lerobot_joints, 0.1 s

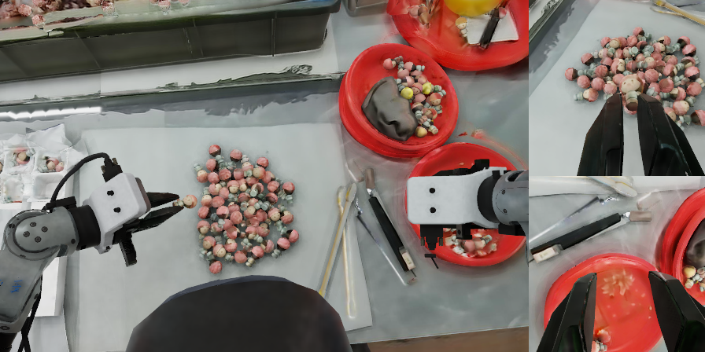R joints 19 -81 -35 -39 15 33 69, 202 -239 120, 28 22 -93, 95 -17 25, 35. L joints -28 71 -18 -20 -43 24 -49, 257 89 98, 22 -82 -53, -97 -23 -5, 9. Camera 98 -4 675, 29 -5 -95, -17 -99 0
{"right_j1.pos": 19.2, "right_j2.pos": -81.3, "right_j3.pos": -35.2, "right_j4.pos": -39.5, "right_j5.pos": 14.7, "right_j6.pos": 32.7, "right_j7.pos": 68.6, "right_grip.pos": 43, "left_j1.pos": -28.1, "left_j2.pos": 70.7, "left_j3.pos": -18.2, "left_j4.pos": -20.1, "left_j5.pos": -42.9, "left_j6.pos": 23.6, "left_j7.pos": -49.3, "left_grip.pos": 11}

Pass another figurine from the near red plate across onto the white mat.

{"right_j1.pos": 21.1, "right_j2.pos": -81.5, "right_j3.pos": -33.8, "right_j4.pos": -37.0, "right_j5.pos": 12.9, "right_j6.pos": 30.8, "right_j7.pos": 69.5, "right_grip.pos": 44, "left_j1.pos": -26.1, "left_j2.pos": 71.9, "left_j3.pos": -17.5, "left_j4.pos": -17.9, "left_j5.pos": -42.4, "left_j6.pos": 21.8, "left_j7.pos": -50.6, "left_grip.pos": 0}
